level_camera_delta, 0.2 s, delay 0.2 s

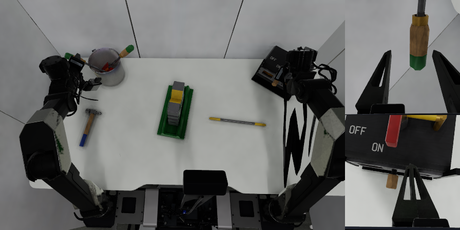R 424 670 440, 37 67 64, 87 -2 -49, 0. L -378 646 496, -18 39 91, -63 66 -40, 52. Camera 824, -2 92 39, 100 2 0

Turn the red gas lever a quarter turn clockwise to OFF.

R504484531504498501500 L507464459499500501501
